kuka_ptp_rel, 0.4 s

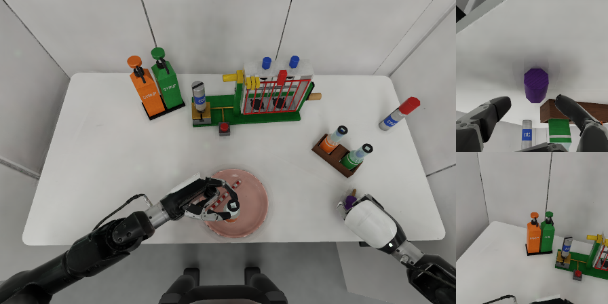R joints 26 -66 18 -20 -90 1 -17, 266 -374 42, 57 -34 -75, 51 86 -1, 47, tips 4 115 185, 6 185 179, 0 118 110, -25 125 117, -49 124 113. L joints -16 38 -51 -31 -33 16 7, 259 -22 158, -41 -91 -1, 91 -41 -3, 26, tips 4 127 188, 4 171 184, 10 119 114, 34 124 118, 58 125 113. Camera 151 2 717, 40 -3 -92, -2 -100 3

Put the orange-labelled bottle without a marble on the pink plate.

R: PTP_REL {A1 -0.17, A2 0.00, A3 0.10, A4 0.11, A5 0.00, A6 0.00, A7 -0.13}
R: GRIP(53.7)
L: PTP_REL {A1 -1.41, A2 0.42, A3 -5.27, A4 3.41, A5 0.73, A6 -5.13, A7 1.85}
L: GRIP(0.0)
